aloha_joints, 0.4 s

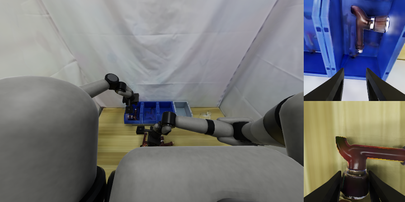R joints -26 29 -74 -120 14 69 -26, 264 74 37, -19 37 -91, 97 -6 -23, 37. L joints -41 53 -45 -100 -60 -51 -55, 500 189 126, 19 -6 -98, -3 100 -6, 30. Torso joints 630. Base. Camera 66 58 617, 69 0 -72, -1 -100 -1
[-0.713, 0.931, -0.788, -1.754, -1.052, -0.894, -0.953, 0.34, -0.452, 0.504, -1.283, -2.098, 0.249, 1.211, -0.455, 0.41, 0.630, 0.000, 0.000, 0.000]

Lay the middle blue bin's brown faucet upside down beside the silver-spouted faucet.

[-0.714, 0.932, -0.788, -1.754, -1.056, -0.894, -0.953, 0.33, -0.457, 0.495, -1.299, -2.058, 0.260, 1.177, -0.446, 0.00, 0.630, 0.000, 0.000, 0.000]
